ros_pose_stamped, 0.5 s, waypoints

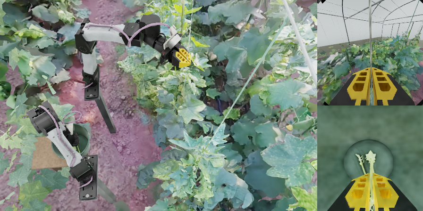R -129 -27 584, 0 14 -99, 98 17 3, 4. L 462 9 1225, 71 -70 -2, -70 -71 1, 3. Camera 324 -575 2046, 2 45 -89, 100 -8 -2
right_pose: {position: {x: -0.1292, y: -0.0272, z: 0.5842}, orientation: {x: -0.641, y: -0.764, z: -0.055, w: 0.044}}
right_gripper: {position: 0.0036}
left_pose: {position: {x: 0.4619, y: 0.0086, z: 1.2246}, orientation: {x: 0.661, y: -0.268, z: 0.647, w: 0.269}}
left_gripper: {position: 0.0027}

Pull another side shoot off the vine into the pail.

right_pose: {position: {x: -0.1354, y: -0.0217, z: 0.5740}, orientation: {x: -0.642, y: -0.763, z: -0.048, w: 0.057}}
right_gripper: {position: 0.0304}
left_pose: {position: {x: 0.4620, y: 0.0086, z: 1.2246}, orientation: {x: 0.661, y: -0.268, z: 0.647, w: 0.269}}
left_gripper: {position: 0.0000}
